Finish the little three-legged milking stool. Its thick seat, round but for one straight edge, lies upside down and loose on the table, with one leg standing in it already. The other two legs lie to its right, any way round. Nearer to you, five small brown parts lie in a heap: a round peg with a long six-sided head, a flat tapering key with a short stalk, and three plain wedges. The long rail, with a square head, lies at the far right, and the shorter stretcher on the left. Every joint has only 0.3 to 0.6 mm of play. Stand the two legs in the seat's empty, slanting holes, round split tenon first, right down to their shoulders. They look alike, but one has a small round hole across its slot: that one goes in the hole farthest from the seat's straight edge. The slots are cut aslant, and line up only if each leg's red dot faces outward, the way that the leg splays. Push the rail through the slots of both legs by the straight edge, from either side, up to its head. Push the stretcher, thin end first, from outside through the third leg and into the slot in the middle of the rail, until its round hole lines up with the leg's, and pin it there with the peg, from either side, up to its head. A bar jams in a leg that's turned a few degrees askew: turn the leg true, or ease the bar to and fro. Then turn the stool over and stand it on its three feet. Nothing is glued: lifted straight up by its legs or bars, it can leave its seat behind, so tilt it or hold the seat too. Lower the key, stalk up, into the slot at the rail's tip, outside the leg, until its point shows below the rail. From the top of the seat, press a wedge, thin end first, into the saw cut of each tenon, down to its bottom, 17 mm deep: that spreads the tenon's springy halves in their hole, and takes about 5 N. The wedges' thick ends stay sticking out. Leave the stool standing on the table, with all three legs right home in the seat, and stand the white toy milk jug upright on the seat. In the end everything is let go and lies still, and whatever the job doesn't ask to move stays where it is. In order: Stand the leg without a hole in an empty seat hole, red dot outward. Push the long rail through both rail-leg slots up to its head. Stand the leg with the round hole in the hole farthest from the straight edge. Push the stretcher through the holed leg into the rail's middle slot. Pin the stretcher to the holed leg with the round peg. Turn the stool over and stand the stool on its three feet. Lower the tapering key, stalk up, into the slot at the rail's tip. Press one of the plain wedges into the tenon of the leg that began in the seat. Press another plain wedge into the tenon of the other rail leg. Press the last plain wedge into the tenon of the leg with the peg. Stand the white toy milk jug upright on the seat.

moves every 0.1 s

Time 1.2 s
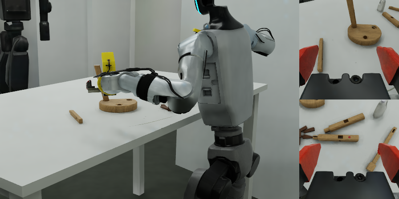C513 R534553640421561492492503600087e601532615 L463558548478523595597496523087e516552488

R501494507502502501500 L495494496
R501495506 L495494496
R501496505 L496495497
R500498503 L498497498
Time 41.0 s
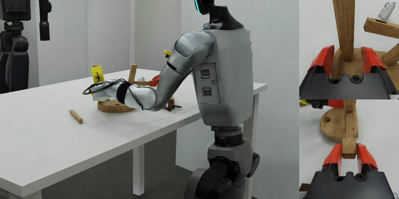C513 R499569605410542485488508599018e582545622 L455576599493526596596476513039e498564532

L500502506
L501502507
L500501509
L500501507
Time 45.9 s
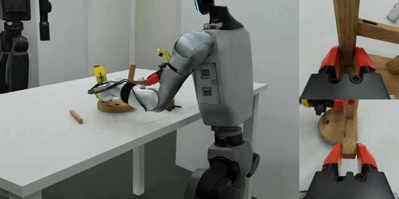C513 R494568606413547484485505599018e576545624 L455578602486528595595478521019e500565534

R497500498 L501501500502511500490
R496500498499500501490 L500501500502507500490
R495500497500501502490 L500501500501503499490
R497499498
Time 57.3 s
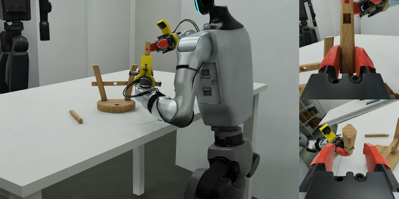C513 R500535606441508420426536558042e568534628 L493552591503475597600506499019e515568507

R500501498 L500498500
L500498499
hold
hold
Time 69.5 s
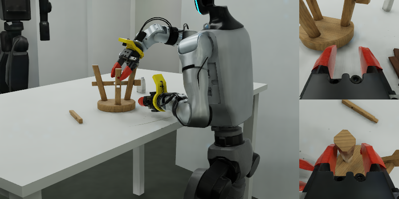C513 R470559581448570452422484560034e534528617 L491579584446517582583498556032e526568503

R500495495
R505488498498498501500 L487500489498502498493
R510482501498498501500 L473500478495503497493
R514477504497497501500 L463500470494504496495
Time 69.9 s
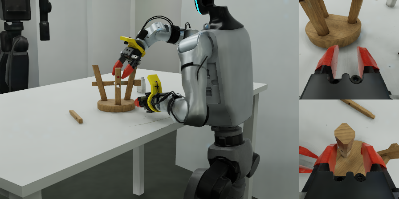C513 R471557584447571454423482561035e536528619 L486580580448522583585500553026e523565499

R515475502497496501500 L460499470494503495500
R524483499495504507500 L459498469495503495500
R534491497493513512500 L458499468494502495500
R542496494492518515500 L457499466494502495500
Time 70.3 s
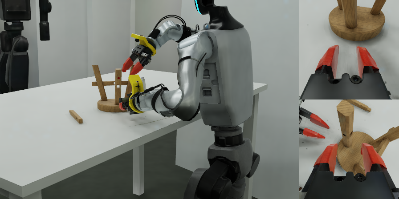C513 R480556588437566459433480571035e546532624 L474580569455532583588499548025e516558493

R541492493493518517500 L455497466495502496500
R527498493493518518500 L454497466495502496500
R513505494493518519500 L454496466495501496500
R489518491492519520500 L454494466495501497500
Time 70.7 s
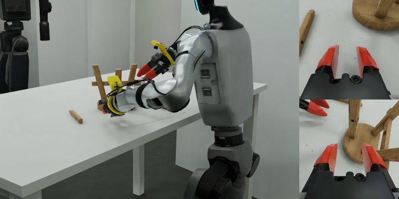C513 R489561588418551473457477587035e558547622 L461582559462542582590497543025e509551490

R472525491492519522500 L453494465495501497500
R463534490492519521500 L453494464495501497500
R462538492493519521500 L453494463494501497500
R475523492496511514500 L467494473497500498500
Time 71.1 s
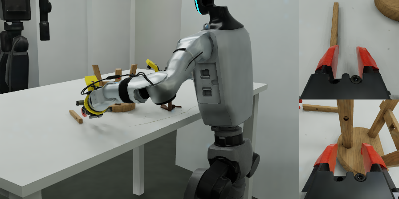C513 R478574586405530492485478596035e560560611 L448581549468549581592495540025e503547492

R489508494498504508500 L482497484
R498496494499499504500 L492497492
R499494492497498503500 L492493496500498502500
R500495492497498502500 L492492497501498503500
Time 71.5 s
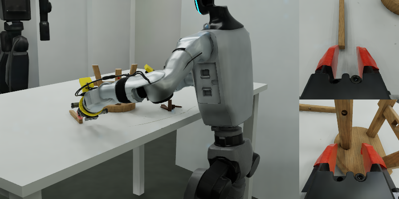C513 R476576586404527496489476597035e559562608 L446582546469551580592494539025e502546492

R500494491497497502500 L492491498501498503500
R500495492497498502500 L492492498501498503500
R500497494 L495495498
R500499497 L497497498
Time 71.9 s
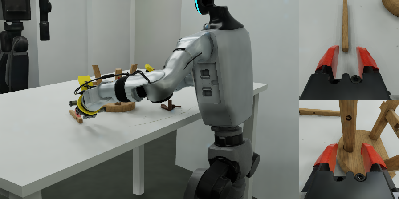C513 R476575585403525494488478597035e559562608 L445581546467549580591495540025e501546492

L499498499
hold
hold
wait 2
R494501500500498500500 L498506504
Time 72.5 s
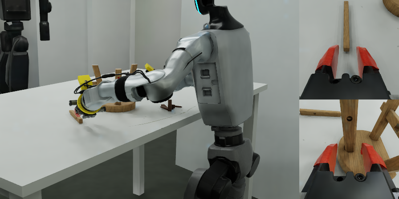C513 R476574584403525493488479597035e559562608 L444580546466549580591496541025e501546493

R489502500499497500500 L496511507
R486504501499496500500 L496515508
R487504502 L499517506499500500500
R490502502500498501500 L500513505
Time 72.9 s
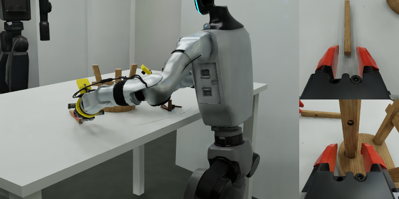C513 R472575584404524489483480597035e556562607 L443584548466548581591497541025e500549495

R492501502 L499510505
R493501502 L499508506
R492501502 L499509507
R492501502 L499509507
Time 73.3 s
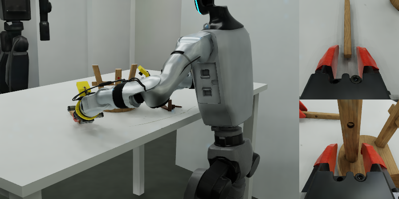C513 R470576583404524487482481597035e555562607 L442586550465548580591497541025e499550497

R493500502 L499508506
R496499502501501500464 L500505504499501499475
R497499503501501500464 L502504502499501499475
R498499502501500500478 L502503502500501499488
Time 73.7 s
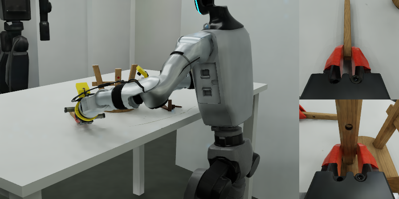C513 R469576584404524489484480597020e553562606 L441587551465548580591497541010e499551498

R499500501500500500481 L502503501500501499490
R499499502500500500481 L502503501500501499490
R499499502500500500481 L502503501499500499490
L502502501
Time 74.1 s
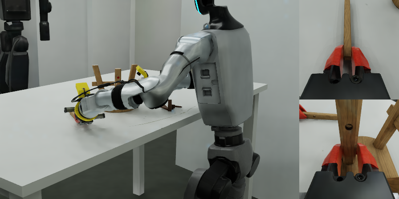C513 R469576584404524488483480597019e553562606 L441587551465548580591498541010e499551498

L502502501
L502502500
L502502499
L502502499
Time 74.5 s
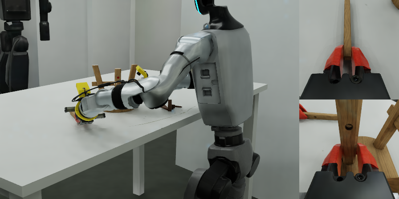C513 R468576584404524488483480597019e553562606 L441587552465548580591498541010e499551498

L501502499
L501502499
L501502499
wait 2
R500501500 L505479498499504500490
L509457497498508501490
L518439497497516502490
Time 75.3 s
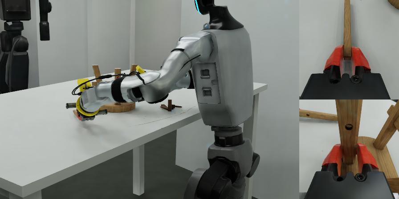C513 R468576584404524488483480597019e553562606 L445582549472555579593497535010e499545495

L522428502500523505490
L527430501499526505490
L528432501500526506490
L534453499501520506490
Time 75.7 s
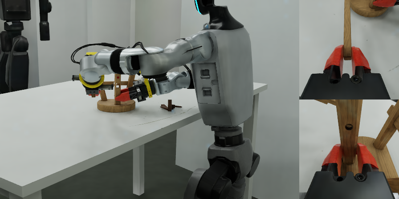C513 R468576584404524488483481597019e553562606 L456564546495561579600498508010e500531489

L539473497504514506490
L536489501505508507490
L528494504505504510490
L515497513503502509490
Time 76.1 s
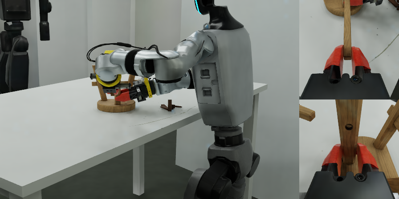C513 R468576584404524488483481597019e553562606 L470564545502559581600498499010e508533484

L505496520503501507490
L497494517502501505490
L498495509502500502490
L497495503502499502490
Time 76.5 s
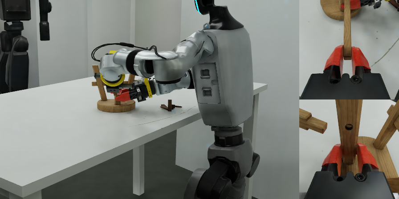C513 R468576584404524488483481597019e553562606 L471564549502560580600501497010e507533485

L496493503503499503490
L496493503503499503490
L496493503503499503490
L496493502503500503490
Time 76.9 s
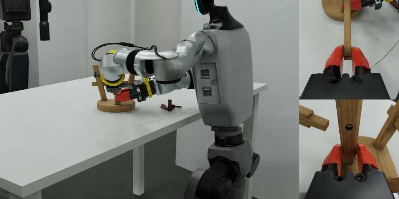C513 R468576584404524488483480597019e553562606 L470564549500559581600502498010e507533485

L497495502502500503490
L498497501
hold
hold
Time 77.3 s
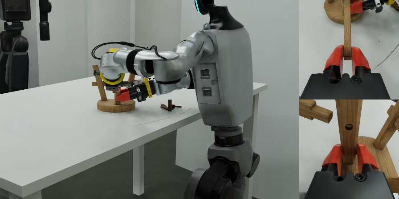C513 R468576584404524488483480597019e553562606 L470563550499557582600504498010e507533485

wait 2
R500501500 L500500501499501499490
R500502501500501500490 L500500502
L500500503
L500501504
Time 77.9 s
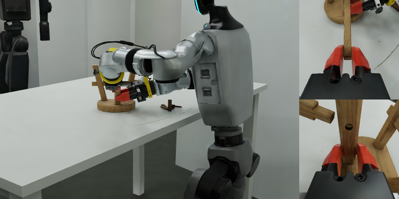C513 R468576584403523488483481597019e553562606 L470562551500558581600504497010e506533485

L500501505
L500502505
L499502503
L497501501
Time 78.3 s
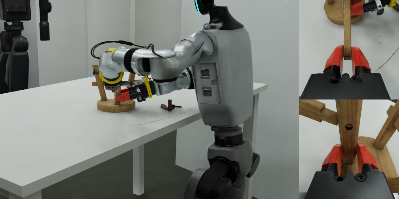C513 R468576584403523488484481597019e553562606 L469563552500558581600504498010e505532486

L496500500
L496500500
L497500501
L498501501
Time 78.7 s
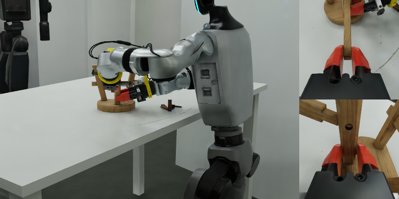C513 R468576584403523489484481597019e553562606 L469563552501558581600503496010e505532486

L504502502501495499490
L508503503501491498490
L509502503501489498490
L508500504500491499490
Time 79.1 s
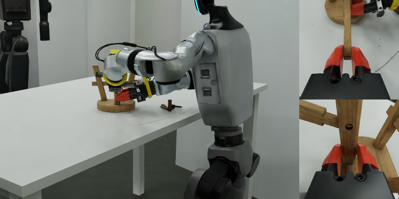C513 R468576584403523490485480597019e553562606 L471564552495557582600501506010e507534485

L507500503500492499491
L507500504500493499491
L507500503500493499491
L507501502500493499491
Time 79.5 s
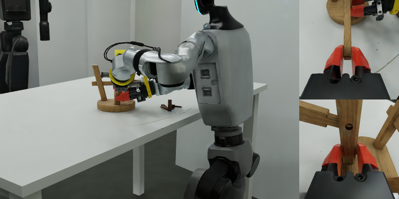C513 R468576584403523490485480597019e553562606 L473564553488557581599500515010e509535484

L505501502500496499491
L503501502
L501500502
hold
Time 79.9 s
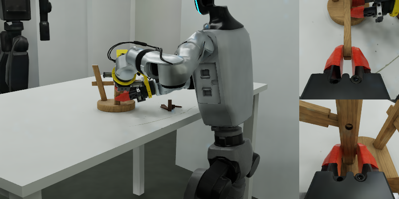C513 R468576584403523489485480597019e553562606 L474564554486557581598500517010e510535484

hold
L501502500
L501502500
hold
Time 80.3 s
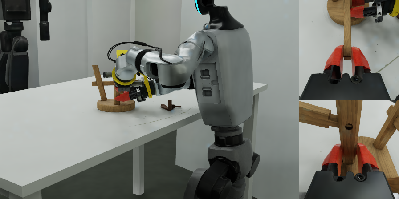C513 R468576584403523489485480597019e553562606 L474564554486557581598499517010e510535484

hold
hold
L500500502
L499499504
L499499505
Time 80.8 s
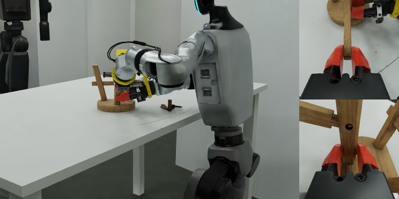C513 R468576584403523489485480597019e553562606 L474564555486558581599500517010e509535484

L500500505
L500499503
L500497502
L500495501
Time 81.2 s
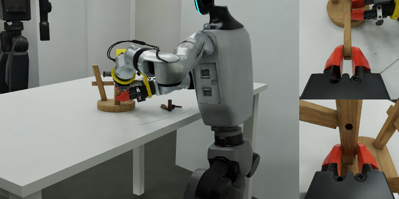C513 R468576584403523489485480597019e553562606 L474564556486558580599499517010e508535485

L500494501
L500496502
L499498503
L499499505
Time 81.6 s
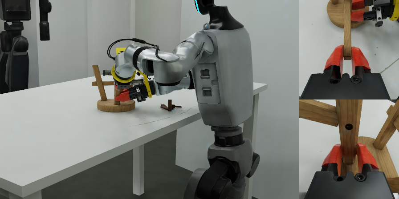C513 R468576584403523489485480597019e553562606 L474563556486558580599499517010e507534485

L499500506
L500500504
L500500502
hold
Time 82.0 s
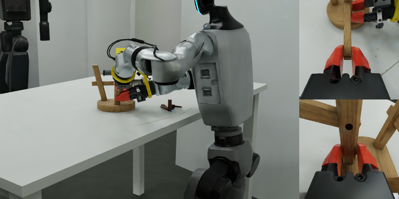C513 R468576584403523489485480597019e553562606 L473563557486558580599499517010e506534485

hold
hold
R500500499500500500514 L499500504501501499490
L498500507501501498490
R500500501 L498500507
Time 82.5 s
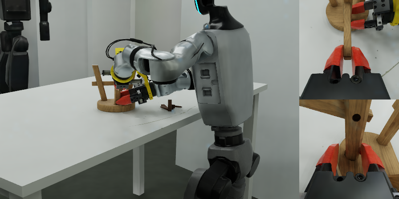C513 R469579584404527488483480596031e554562606 L473563559488558581599498516010e505533486

R497492503500501503492 L499501507
R497492502499501503491 L499501508
R498493502500501503494 L498501509
R498495500 L498501508
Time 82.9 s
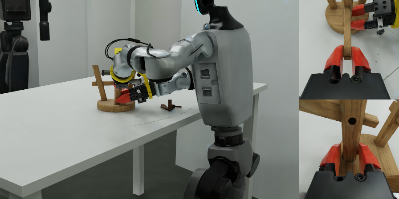C513 R469578584404525489484480597024e553562606 L473563562488558581599498516010e502533488

R499497500 L499502508
L499501508
L499501505
L499501505
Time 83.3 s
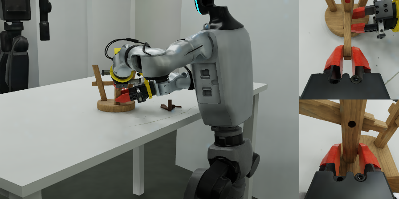C513 R468577584404524489484480597024e553562606 L472564564488558581599498516010e500532489

L499501506
L498501508
L498502508
L498502508
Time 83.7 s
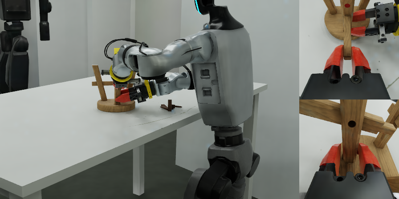C513 R468577584403524489484480597024e553562606 L472564567488557581599498516010e498532491

L499502508
L499502505
L499502505
L499501506
